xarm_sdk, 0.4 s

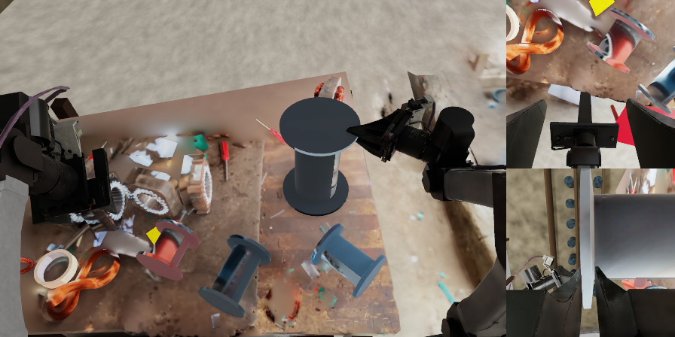R 411 -213 248, 71 70 1, 1 0 -100, 11. L 279 317 302, 44 1 -90, 6 -100 2, 80. Camera -118 25 823, 64 -1 -77, -14 -99 -10
right.set_servo_cartesian([410.5, -213.3, 248.1, -89.7, -0.4, -45.3])
right.set_gripper_position(106)
left.set_servo_cartesian([279.1, 317.1, 301.6, 178.7, -26.3, 3.7])
left.set_gripper_position(777)

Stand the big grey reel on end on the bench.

right.set_servo_cartesian([409.1, -210.7, 235.5, -90.6, -0.2, -45.2])
right.set_gripper_position(0)
left.set_servo_cartesian([280.7, 258.3, 269.9, 175.8, -21.6, 18.8])
left.set_gripper_position(705)
